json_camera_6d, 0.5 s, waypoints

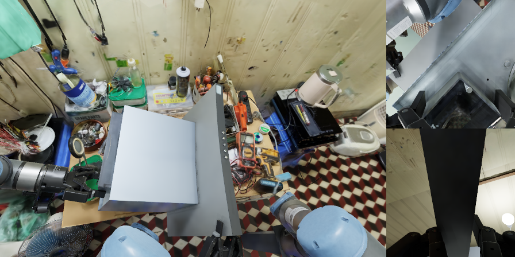R 92 271 551, 16 -98 12, -86 -20 -46, 38. L -274 180 621, 86 26 44, -35 -32 88, 88. Camera 979, 9 -48 -87
{"right": {"position": [0.092, 0.271, 0.551], "rotation": [-0.475, 0.030, 0.879, -0.865, -0.198, -0.461], "gripper": 0.038}, "left": {"position": [-0.274, 0.180, 0.621], "rotation": [-0.371, 0.910, 0.185, -0.353, -0.322, 0.878], "gripper": 0.088}}

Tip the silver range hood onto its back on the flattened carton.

{"right": {"position": [0.091, 0.271, 0.550], "rotation": [-0.476, 0.030, 0.879, -0.864, -0.199, -0.462], "gripper": 0.027}, "left": {"position": [-0.270, 0.170, 0.623], "rotation": [-0.360, 0.913, 0.194, -0.364, -0.328, 0.872], "gripper": 0.087}}
